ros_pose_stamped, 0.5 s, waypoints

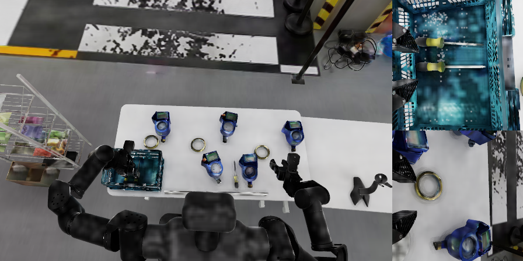R 396 -412 181, 66 -3 -75, -4 -100 0, 43. L 311 380 118, -6 1 -100, -8 -100 0, 42. Camera 18 45 1450, 40 -1 -92, 3 -100 2
right_pose: {position: {x: 0.3965, y: -0.4124, z: 0.1805}, orientation: {x: 0.935, y: -0.020, z: 0.355, w: 0.007}}
right_gripper: {position: 0.0433}
left_pose: {position: {x: 0.3108, y: 0.3804, z: 0.1180}, orientation: {x: -0.999, y: 0.039, z: 0.031, w: 0.004}}
left_gripper: {position: 0.0416}

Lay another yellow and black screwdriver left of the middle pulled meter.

right_pose: {position: {x: 0.3963, y: -0.4122, z: 0.1804}, orientation: {x: 0.935, y: -0.019, z: 0.354, w: 0.006}}
right_gripper: {position: 0.0428}
left_pose: {position: {x: 0.3054, y: 0.3793, z: 0.0242}, orientation: {x: -0.999, y: 0.038, z: 0.037, w: 0.002}}
left_gripper: {position: 0.0426}
